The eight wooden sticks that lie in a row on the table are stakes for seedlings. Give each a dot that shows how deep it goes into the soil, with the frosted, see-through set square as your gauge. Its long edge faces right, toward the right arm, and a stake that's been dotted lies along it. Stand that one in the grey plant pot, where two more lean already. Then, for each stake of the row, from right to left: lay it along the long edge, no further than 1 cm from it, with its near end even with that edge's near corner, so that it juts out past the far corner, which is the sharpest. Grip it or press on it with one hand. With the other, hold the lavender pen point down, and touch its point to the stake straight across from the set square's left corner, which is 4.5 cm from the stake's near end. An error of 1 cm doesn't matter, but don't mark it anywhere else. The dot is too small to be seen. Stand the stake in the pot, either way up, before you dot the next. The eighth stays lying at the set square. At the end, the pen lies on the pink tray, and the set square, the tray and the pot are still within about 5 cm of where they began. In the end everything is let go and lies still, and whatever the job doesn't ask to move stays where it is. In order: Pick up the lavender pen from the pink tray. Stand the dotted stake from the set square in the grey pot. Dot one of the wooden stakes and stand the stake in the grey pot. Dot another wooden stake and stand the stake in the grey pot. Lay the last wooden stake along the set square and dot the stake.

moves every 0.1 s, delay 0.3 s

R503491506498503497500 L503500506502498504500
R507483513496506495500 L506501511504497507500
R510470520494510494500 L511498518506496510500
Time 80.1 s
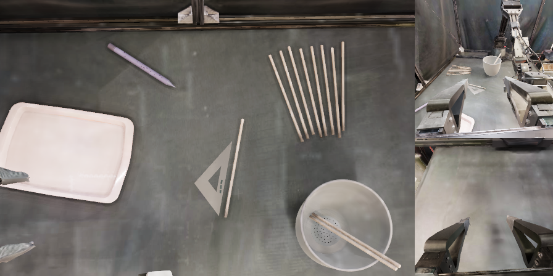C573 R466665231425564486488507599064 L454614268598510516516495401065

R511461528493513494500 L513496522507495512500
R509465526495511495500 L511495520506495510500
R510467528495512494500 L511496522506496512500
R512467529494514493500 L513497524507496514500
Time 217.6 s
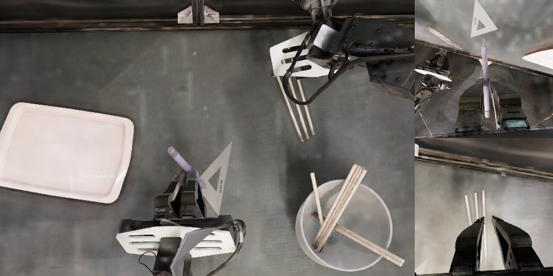C573 R541668336495594535598498519010 L493652287514549586405531497008

R493500515502500503500
R493500515502500503500
R494499515502500503500
R494499514502500503500
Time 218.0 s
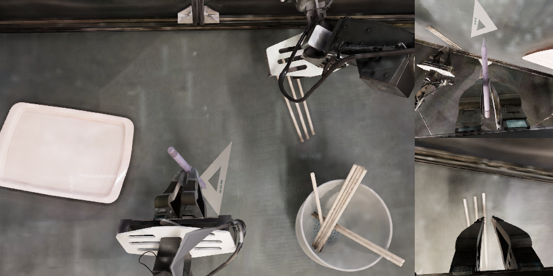C573 R541673338495594534598498519010 L493652287514549586405531497008

R494496513503500504500
R494494512503500504500
R495493511503500503500
R496493510502500502500
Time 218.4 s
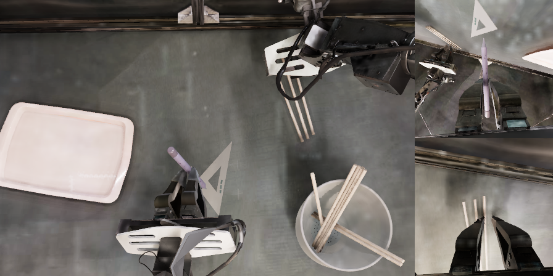C573 R541675339496594533598498519010 L493652287514549586405531497008

R495493511502500503500
R495493510502500503500
R495493509502500502500
R497496505
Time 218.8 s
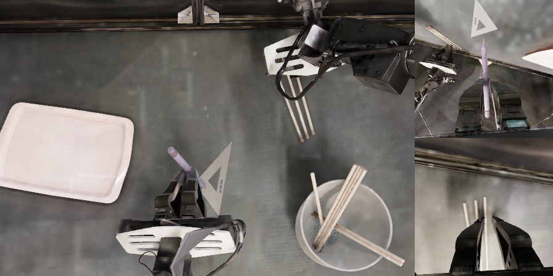C573 R540675340495594533598499519010 L493652287514549586405531497008

R499497503
hold
hold
hold
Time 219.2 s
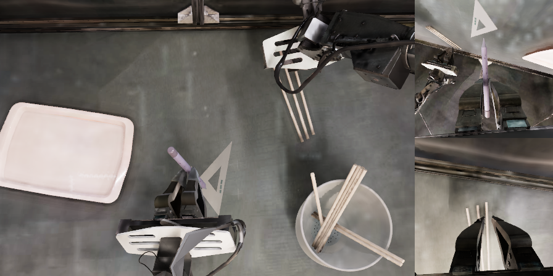C573 R539674342493593535598501519010 L493652287514549586405531497008

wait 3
R500503501
R500506501
R499508501
R499509501
R499508501
R500506500
R500502500
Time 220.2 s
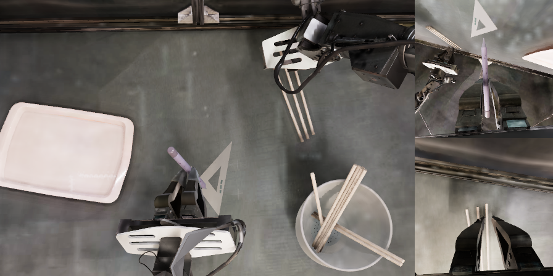C573 R539675343493593535598500519010 L493652287514549586405531497008

R500502499
R501502499
hold
R501503499
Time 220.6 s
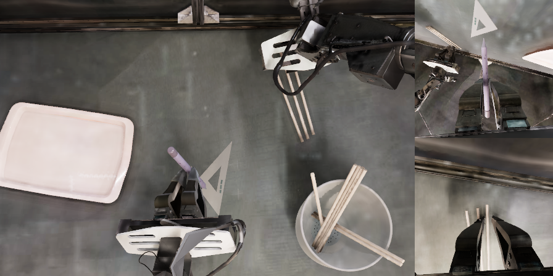C573 R539676343493593535598500520010 L493652287514549586405531497008

hold
hold
R501501499500500500490
R501501499500500500490
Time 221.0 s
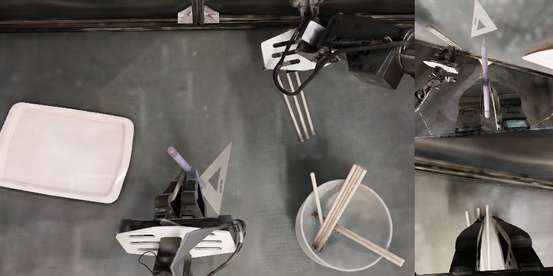C573 R539676343493593535598500519010 L493652287514549586405531497008

R501501499
R501501499
hold
R501501498
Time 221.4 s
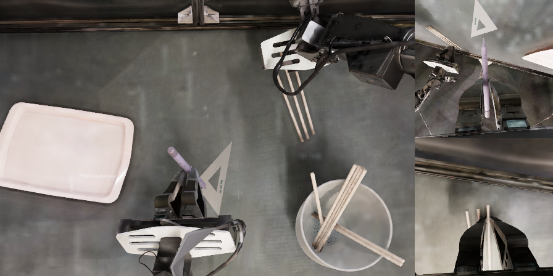C573 R539676343492593536598501519003 L493652287514549586405531497008

R502501499
R499489496500501500497
R498478494
R489477483500505501497
R478479473501508502497
R472483467502508501497
R470486466502507501497 L502501501
R471486467503508501497 L504503501
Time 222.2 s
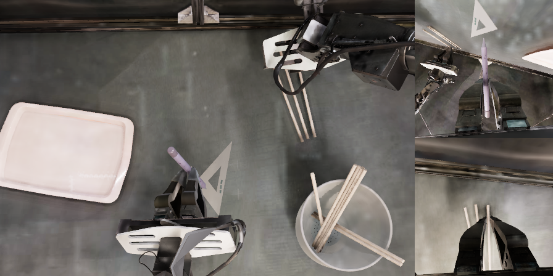C573 R539674340496594534599500512003 L493652287514549586405531497008

R470487468503509502497 L506503502
R477489478502505502497 L505505502
R478490478502505501497 L506506503
R478492476501507501497 L507508503
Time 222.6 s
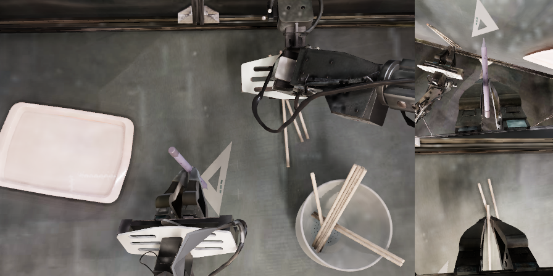C573 R531672327501594535600499500003 L494652287514549586405531497008

R476494472501508500497 L508508504
R478495475501505500497 L506507504
R480499482501503500497 L506506506
R483503488501503501497 L506506505
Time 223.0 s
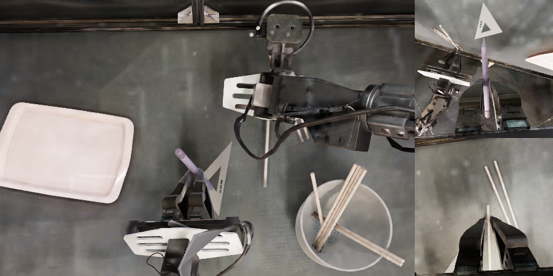C573 R525670318503593536599501490003 L496653287514549586405531498008

R484504491 L507506505
R485503492501501501497 L505505504
R486501493 L504505504
R488501494501501500497 L504505504
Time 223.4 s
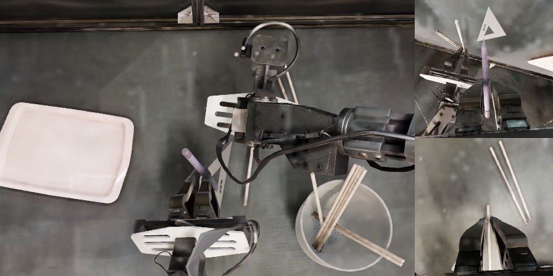C573 R520672312506593536599500484003 L498654287514549586405531498008

R489501494 L504505504
R489500494 L503505505
R488500495501500501497 L503505505
R490499495 L502504505
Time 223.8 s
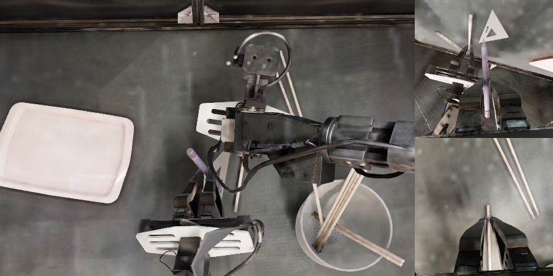C573 R518674310507593536598500482003 L500655287514549586405531498008

R492497497 L502503505
R494495498 L501503504
R494495498 L500504504
R494495499 L500503503
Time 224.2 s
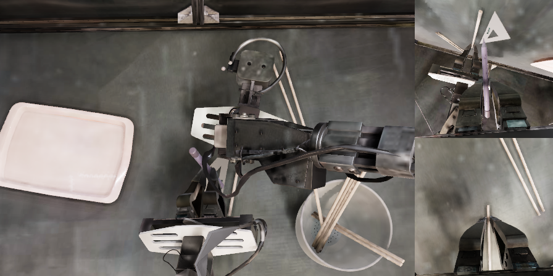C573 R516676309507593535598500480003 L501655288514549586405531498008

R494495499 L501503503
R495497499 L500503503
R498498499 L500502502
hold
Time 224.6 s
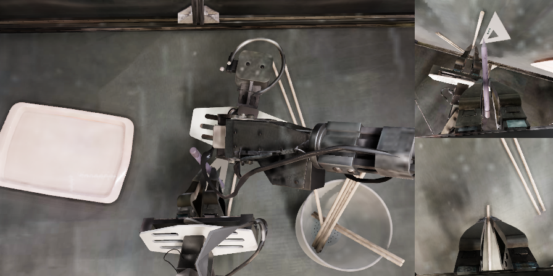C573 R515675309507593536598500480003 L501655288514549586405531498008

hold
hold
hold
R498502501
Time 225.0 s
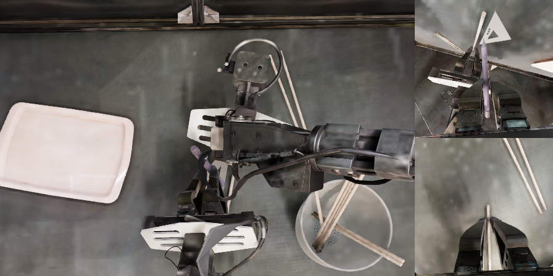C573 R514675308506593536598501481003 L501656289514549586405531498008

R497505501
R497505501
R498505500 L502502499
R499505500 L505504499
R500505500 L505503499
R500503500 L504504499
L503505499
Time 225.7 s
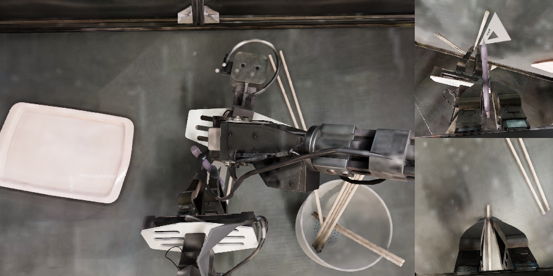C573 R514676308506593536598501481003 L501656289514549586405531498008

L503503499
R500502500 L501501500
hold
hold
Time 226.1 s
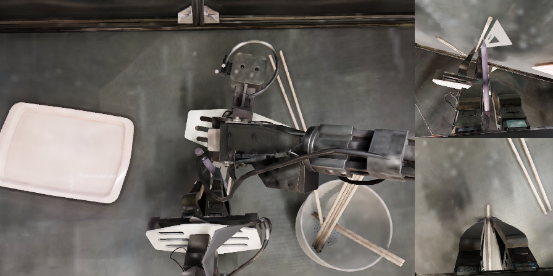C573 R513676308506593536598501481003 L502658288514549586405530498008

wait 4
L500500500
L500502500
hold
L500502500
hold
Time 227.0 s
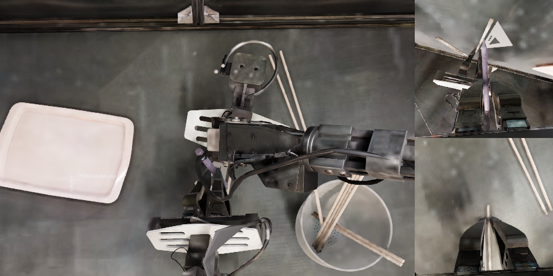C573 R513677309506593536598501481003 L502659288514549586405531498008

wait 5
L501495499
L501489500500500498492
R505490500 L495484499500500499492
R509480500 L488480499500500501492
R510466499 L483480498
R507454499502500500497 L481485497
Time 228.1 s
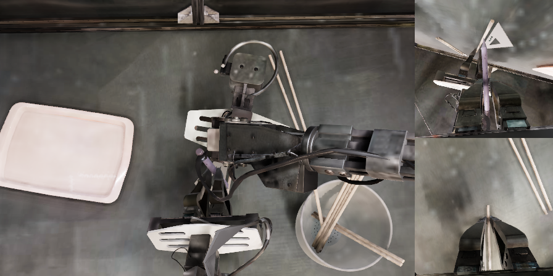C573 R513677309506593536598501481003 L502658288514549586405531498008

R506451499 L482489495
R505451497507501500497 L485491494
R503448495511501500497 L489492494
R502448493514500499497 L491493495
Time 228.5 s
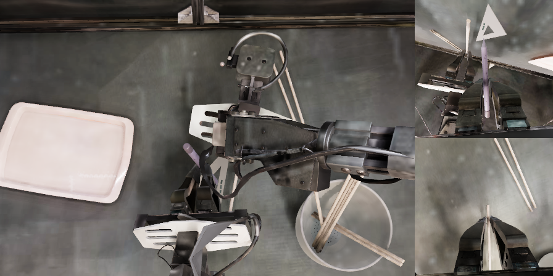C573 R516670308508593536598499481003 L498655289513549586405530497008

R502448493516500499497 L494494495
R503447493517501498497 L497494495
R503452495516501499497 L498495495
R506452493516501499497 L498495495
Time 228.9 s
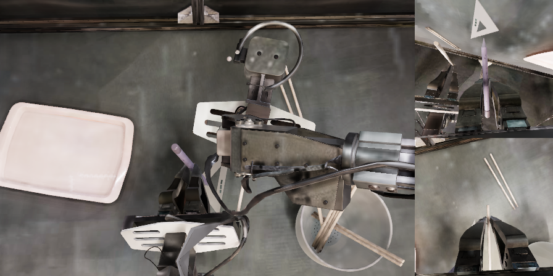C573 R519655306512588546598498478003 L494653289512549586405530497008

R509451492517502498497 L498495495
R510455492515502499497 L498495496
R513457490516502498497 L499496497
R517458488516502498497 L499497498
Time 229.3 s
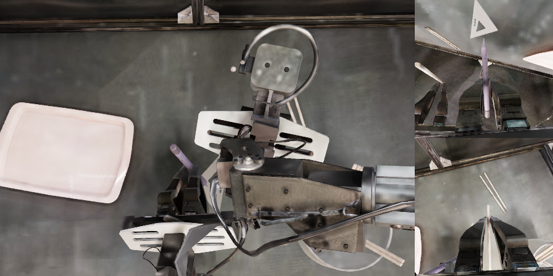C573 R521642303517577561597497476003 L494653288513549586405530497008

R519461487515501497497
R524465485515501497497
R528467483515502496497
R530468482516502496497
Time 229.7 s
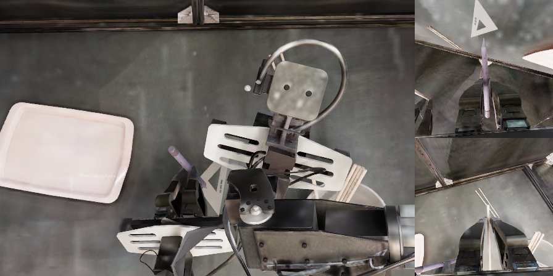C573 R525629299521565573596499473003 L494652287513550586405530497008

R532470480516502496497
R534473479516502495497
R533475480515502495497
R533487477517502494497
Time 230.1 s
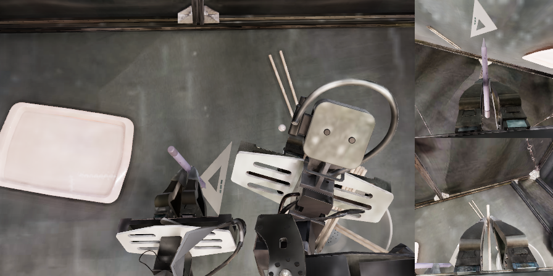C573 R534620293526550583596499471003 L493652287513550586405530497008

R532497475520502494497
R523501481515501495497
R512514487512500495497
R507527490511501495497
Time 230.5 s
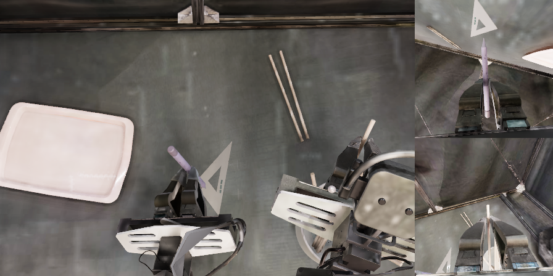C573 R545615285530532590595500468003 L493652287513550586405530497008

R506533489511501494497
R505524491508500495497
R504520494506500495497
R503518496505500496497
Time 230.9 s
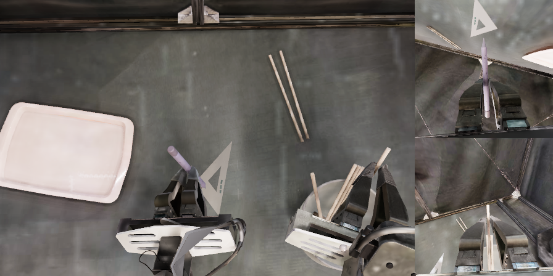C573 R548621280532518593594502467003 L493652287513550586405530497008

R502517496505500497497
R502514497504500497497
R502511498504500497497
R503509498503500498497
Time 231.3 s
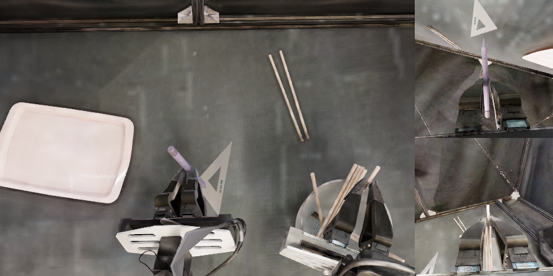C573 R548629278533510594594501467003 L493652287513550586405530497008

R503508498503500498497
R503507498502500498497
R503507498502500498497
R502506498503500498497
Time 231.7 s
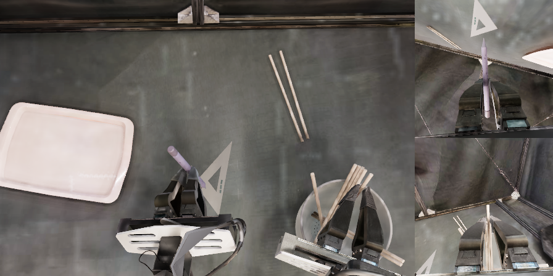C573 R548633277533507594594500467003 L493652287513550586405530497008

R503504499
R503500499
R502498499
R502498499
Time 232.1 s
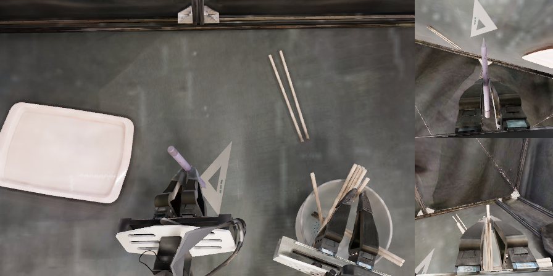C573 R548636276533505594594500467003 L493652287513550586405530497008

R503498499
R503498499
R502498500
R502499500
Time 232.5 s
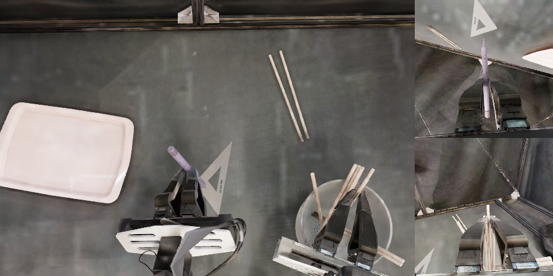C573 R548637276533504594594500467003 L493652287513550586405530497008

hold
hold
hold
hold
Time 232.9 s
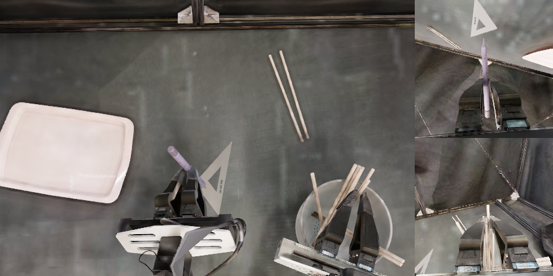C573 R548636276533503594594499467003 L493652287513550586405530497008

R500499501500500500514
R500499501500500500507
hold
hold
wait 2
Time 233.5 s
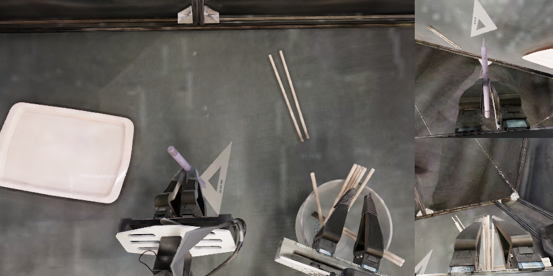C573 R549636276533503594594499467012 L493652287513550586405530497008

hold
R499496506495497501500
R498492511492494502500
R496487519487491504500
R494485524484489504500
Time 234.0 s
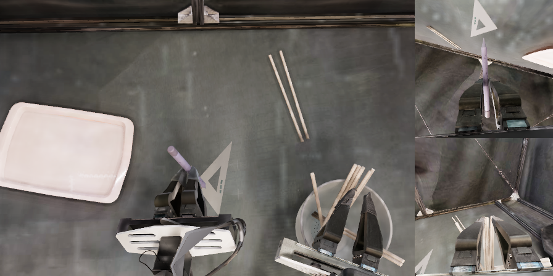C573 R549636276533503594594499467010 L493652287513550586405530497008

R494486529482489504500
R494488530482489504500
R494494531481489504500
R493498532481489504500
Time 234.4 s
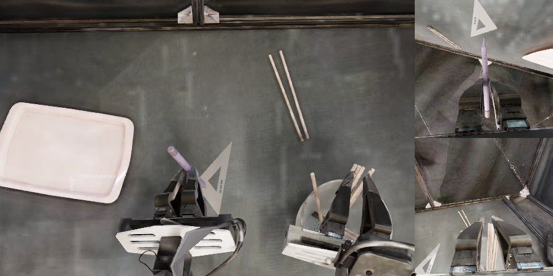C573 R547632282521520596598498479010 L493652287513550586405530497008

R492505535480490503500
R491510536480490502500
R492518537481492501500
R493523536481493500500
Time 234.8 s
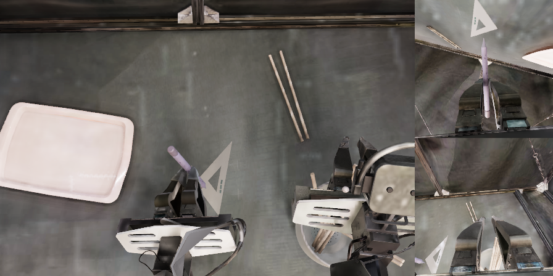C573 R545629292507543590600498493010 L493652287513550586405530497008

R494519528486496500500
R494519527486496501500
R491521528484495501500
R491518527487496501500
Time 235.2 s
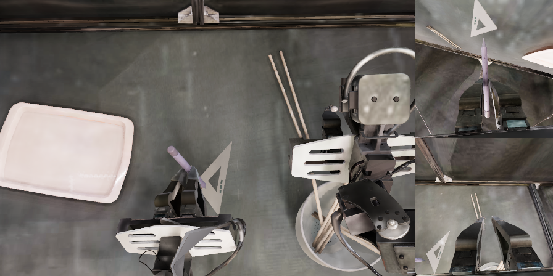C573 R543634303499560580600497504010 L493652287513550586405530497008

R490518530486496501500
R487520531485495501500
R488517530487497502500
R489519530487498503500
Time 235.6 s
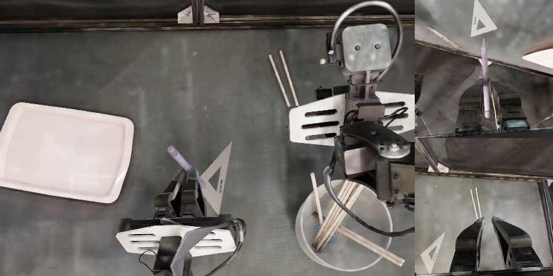C573 R543641313496573568599496509010 L493652287513550586405530497008

R487522530487496502500
R487523533487497502500
R489525532489498503500
R489528531491499503500
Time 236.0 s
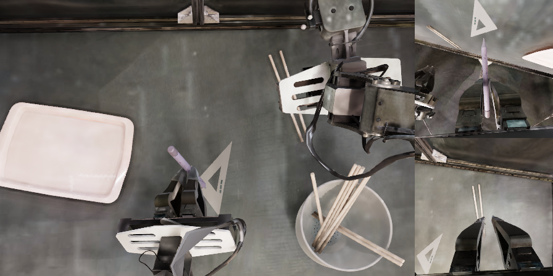C573 R541650322494585552598496518010 L493652287513550586405530497008

R488528528493499503500
R489519522496500503500
R490516519498500503500
R491515517
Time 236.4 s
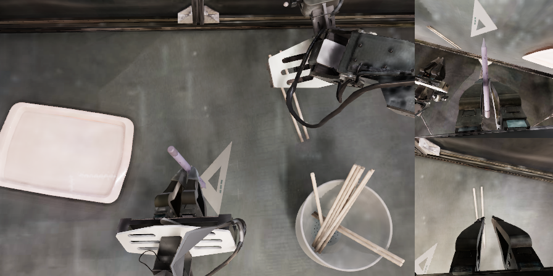C573 R539660331493592539598498522010 L493652287513550586405530497008

R491514516
R492511515
R493509514
R493506513501501503500
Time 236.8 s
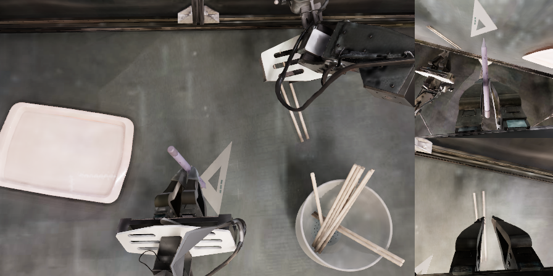C573 R538667335493593535597499523010 L493652287513550586405530497008

R493505512
R493503513
R494504512500501502500
R493503512
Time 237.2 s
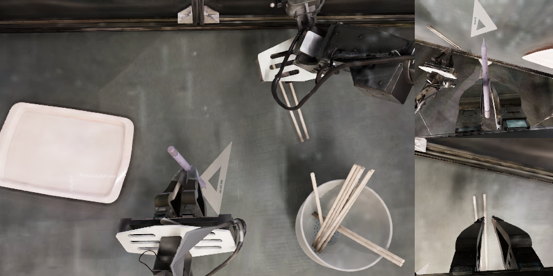C573 R537672336493594535597499523010 L493652287513550586405530497008

R494501511
R494499509501500503500
R494497508502500503500
R495497508502501503500
